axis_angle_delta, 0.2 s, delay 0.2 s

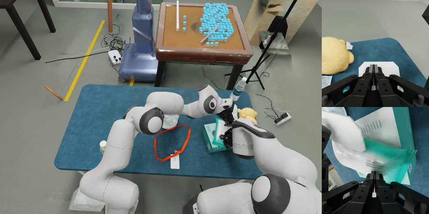R 377 -321 151, 49 38 -78, -87 13 -48, 1. L 453 -396 169, -36 -70 -61, -93 33 18, 1. Camera -129 28 1169, 56 4 -83, 8 -100 1

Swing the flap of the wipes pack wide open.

right position: -0.7 0.3 -1.5; rotation: -0.21 0.89 0.41 2.8; gripper: 0.0
left position: 0.2 0.0 -0.3; rotation: 0.94 -0.29 0.19 0.2; gripper: 0.0
